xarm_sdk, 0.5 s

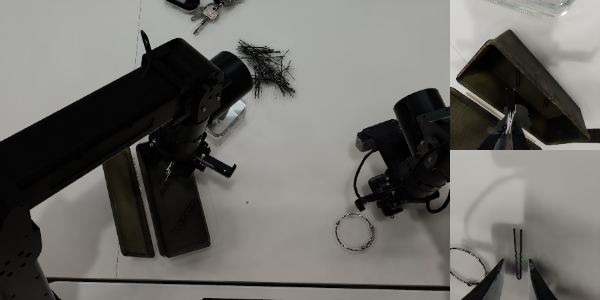R 199 -208 15, -9 17 -98, 39 -90 -19, 23. L 232 126 89, -9 24 -97, -44 -88 -18, 5. Camera 4 -1 844, 32 6 -95, 3 -100 -5
right.set_servo_cartesian([199.0, -208.5, 14.7, -168.8, 0.7, 23.4])
right.set_gripper_position(227)
left.set_servo_cartesian([231.6, 126.3, 88.5, -169.5, 10.9, -24.7])
left.set_gripper_position(44)

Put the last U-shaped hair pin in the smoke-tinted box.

right.set_servo_cartesian([202.1, -207.9, 16.1, -169.0, 0.6, 23.2])
right.set_gripper_position(0)
left.set_servo_cartesian([234.9, 136.8, 33.5, -170.1, 10.7, -28.9])
left.set_gripper_position(0)
